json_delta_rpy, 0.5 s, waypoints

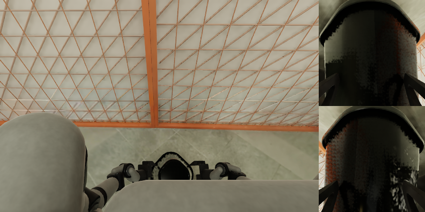R 351 -88 148, 30 64 -71, -92 -2 -40, 84. L 350 89 148, 31 -63 -71, 92 0 40, 87. Base. Camera 65 60 965, 68 1 -73, 0 -100 -1

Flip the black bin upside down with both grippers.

{"right": {"position": {"x": 22.5, "y": 0.5, "z": -8.4}, "rotation": {"roll": -2.9, "pitch": -7.0, "yaw": -1.7}, "grip": 0.92}, "left": {"position": {"x": 24.5, "y": 0.4, "z": -6.9}, "rotation": {"roll": 3.6, "pitch": -7.1, "yaw": 1.4}, "grip": 0.95}}
